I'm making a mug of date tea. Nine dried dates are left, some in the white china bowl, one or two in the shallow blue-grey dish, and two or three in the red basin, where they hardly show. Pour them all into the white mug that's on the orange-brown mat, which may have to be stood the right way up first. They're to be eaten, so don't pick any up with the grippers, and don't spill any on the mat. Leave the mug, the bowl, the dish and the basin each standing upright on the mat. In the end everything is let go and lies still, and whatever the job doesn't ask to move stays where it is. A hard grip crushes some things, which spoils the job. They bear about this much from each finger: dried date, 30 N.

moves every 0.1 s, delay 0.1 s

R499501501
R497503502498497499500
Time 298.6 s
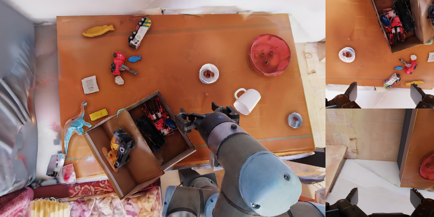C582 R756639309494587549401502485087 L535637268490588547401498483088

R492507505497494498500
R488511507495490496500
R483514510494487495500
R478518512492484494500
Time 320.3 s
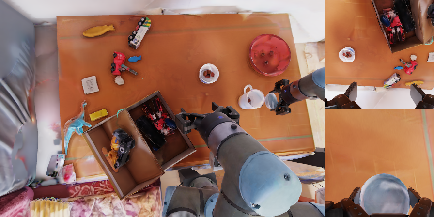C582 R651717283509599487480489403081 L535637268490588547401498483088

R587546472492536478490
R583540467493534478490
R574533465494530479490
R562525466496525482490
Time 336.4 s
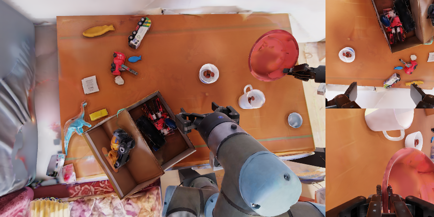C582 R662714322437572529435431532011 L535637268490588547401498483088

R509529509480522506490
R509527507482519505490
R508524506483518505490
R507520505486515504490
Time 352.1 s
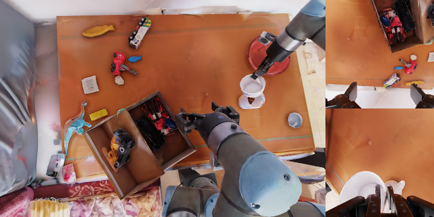C582 R610698312482590461552543574014 L535637268490588547401498483088

R441541535503478523490
R443543532503478524490
R447544530504479524490
R452543526505480523490
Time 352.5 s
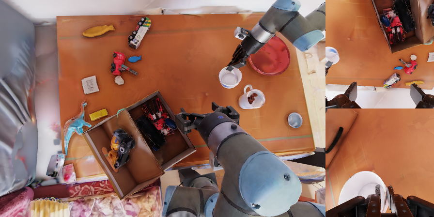C582 R588713324467584457515549586014 L535637268490588547401498483088

R459540523506483521490
R467534518505486517490
R476526513504489513490
R486516508502493508490
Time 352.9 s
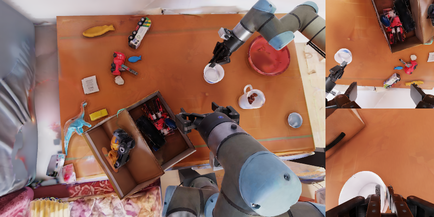C582 R575726332456578455487544589014 L535637268490588547401498483088

R494507503501497504490
R499502500
hold
hold
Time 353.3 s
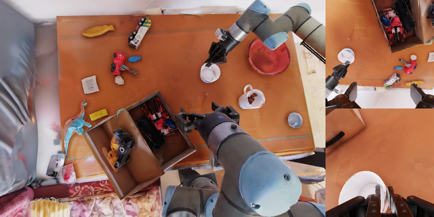C582 R574728332455577455483542589014 L535637268490588547401498483088

hold
R500504500
R500509500
R500510500
R500510500
R500507500
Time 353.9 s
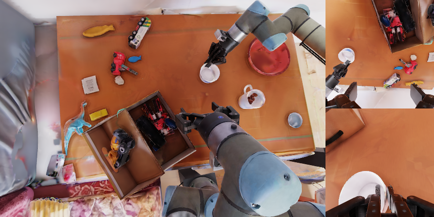C582 R574730332455577455483542589014 L535637268490588547401498483088

R500505500
R500503500500500500518
R500503500500500500519
R500503500500500500519
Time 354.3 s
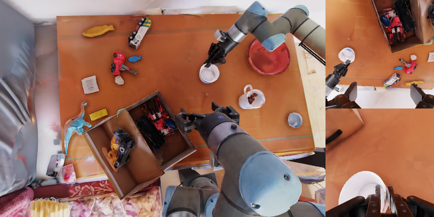C582 R574731333455577455483542589023 L535637268490588547401498483088

R500502499499500500510
R507490506
R514477513
R513456514
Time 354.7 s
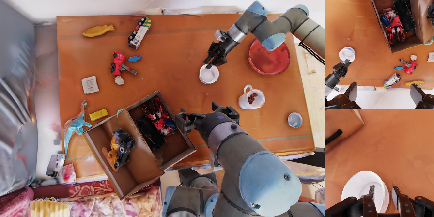C582 R576729334455576454483543589033 L535637268490588547401498483088

R507442508
R503434504
R503434504
R502458503
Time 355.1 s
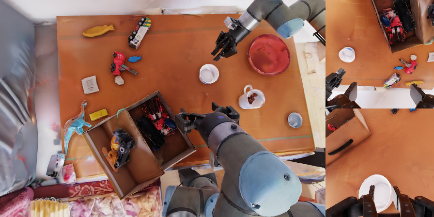C582 R578707337455576454483543589033 L535637268490588547401498483088

R501482501
hold
R500498500
R500497500
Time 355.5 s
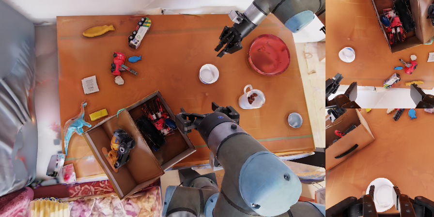C582 R578703337455576454483543589033 L535637268490588547401498483088

R500497500
hold
hold
hold
hold
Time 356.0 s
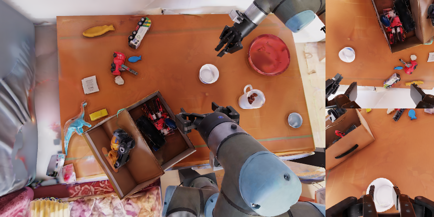C582 R578703337455577454483543589033 L535637268490588547401498483088

hold
hold
hold
hold
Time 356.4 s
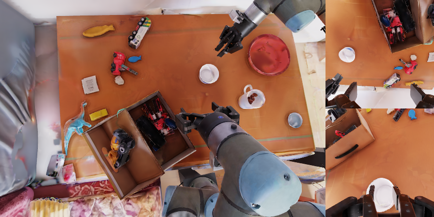C582 R578703337455577454483543589033 L535637268490588547401498483088

hold
hold
hold
hold
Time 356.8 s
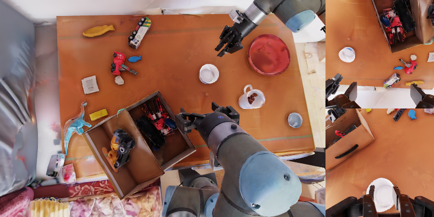C582 R578703337455577454483543589033 L535637268490588547401498483088

hold
hold
